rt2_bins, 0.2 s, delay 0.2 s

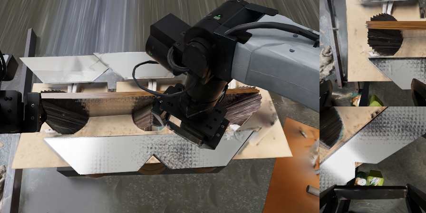R 233 -63 139, -9 7 -99, -57 -82 0, 83. L 259 264 164, 36 1 -93, 3 -100 0, 98. Camera 61 10 563, 48 -5 -88, -3 -100 4

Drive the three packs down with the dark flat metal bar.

0 125 150 120 126 129 148 146 128 128 128 128 128 128 1
